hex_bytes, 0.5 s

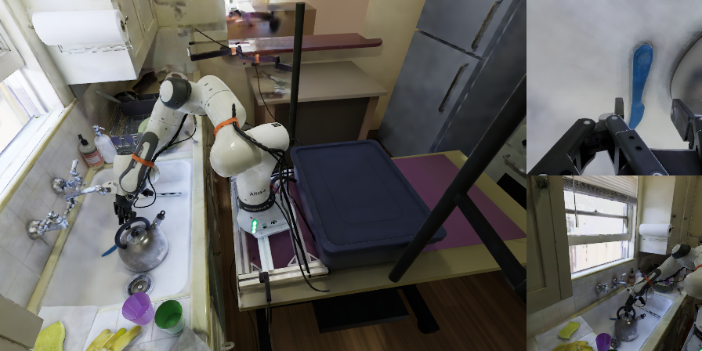R -629 972 698, -19 90 -39, 81 -8 -57, 50. Camera 865, 0 69 73, 100 0 0

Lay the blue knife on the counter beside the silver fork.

7FE7FD8037FE7FC8106F6
